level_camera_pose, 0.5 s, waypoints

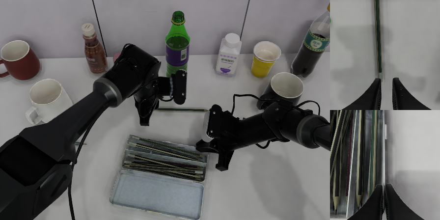R 81 680 337, -65 75 12, 19 0 98, 2. L -46 646 438, 3 97 25, -6 25 -97, 11. Camera 713, -1 84 55, 100 1 0
R520670334435575512519500598002 L489662360503597525494525403011

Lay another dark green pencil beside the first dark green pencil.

R520670334435575512519501598001 L486661338492598519476516404010
